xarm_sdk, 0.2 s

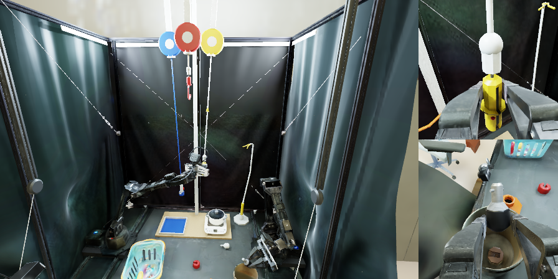R -233 -315 190, -24 91 -34, 97 26 1, 29. L 162 -65 518, 91 -42 2, -42 -91 -3, 20. Camera -999 -168 1026, 96 6 -28, 6 -100 1
right.set_servo_cartesian([-232.9, -315.2, 189.6, 178.7, -69.9, 106.3])
right.set_gripper_position(402)
left.set_servo_cartesian([162.3, -64.6, 517.7, -62.0, -87.9, -142.7])
left.set_gripper_position(281)

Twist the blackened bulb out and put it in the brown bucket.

right.set_servo_cartesian([-233.7, -316.2, 173.8, 178.2, -70.1, 107.0])
right.set_gripper_position(0)
left.set_servo_cartesian([162.2, -64.7, 517.6, -62.4, -87.9, -142.4])
left.set_gripper_position(0)
